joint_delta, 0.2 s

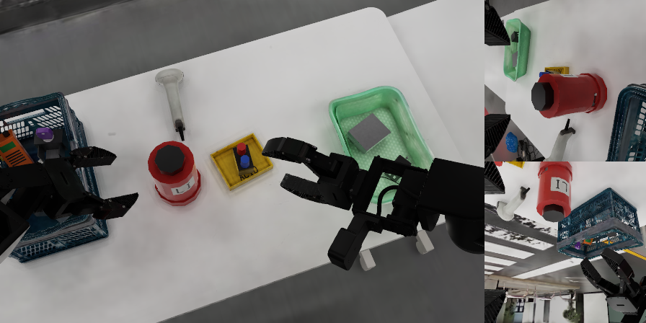R joints -75 -92 104 -134 22 2 -2, 415 -174 327, 66 65 -38, 30 25 92, 101. L joints -96 52 -110 -100 -114 -22 31, 496 74 273, 14 -69 -71, 98 21 -1, 79. Camera 129 -21 1166, 34 -12 -93, -34 -94 0

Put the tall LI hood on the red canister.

R500500500500500500500501 L499499501499502501503501
